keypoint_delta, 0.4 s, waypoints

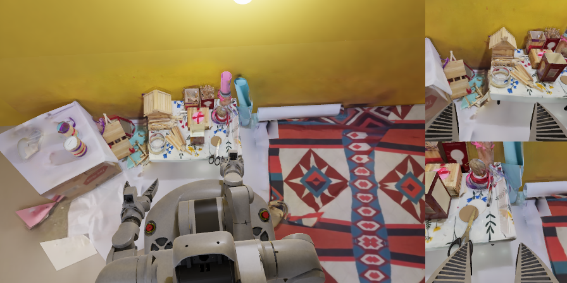R 72 1306 413, 4 81 59, 100 -1 -5, 76. L -317 1194 274, -5 65 76, 100 -1 8, 119. Camera 1411, -1 93 36, 100 1 0

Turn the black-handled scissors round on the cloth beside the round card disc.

R411545534518512496521515457
